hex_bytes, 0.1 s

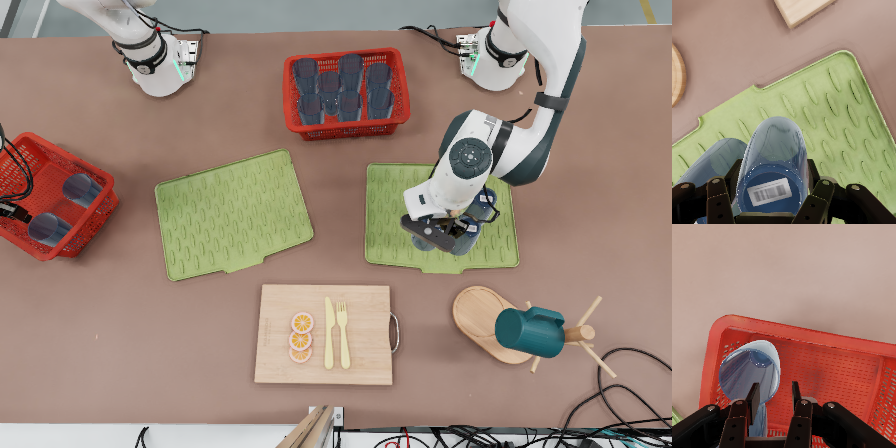R -790 872 360, 0 100 2, -95 0 30, 36. L 206 937 346, 1 100 3, -84 -1 53, 66. Camera 1040, -3 93 35, 100 3 0

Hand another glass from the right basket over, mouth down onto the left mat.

80180086C80080080099A8037FE818800800800B67
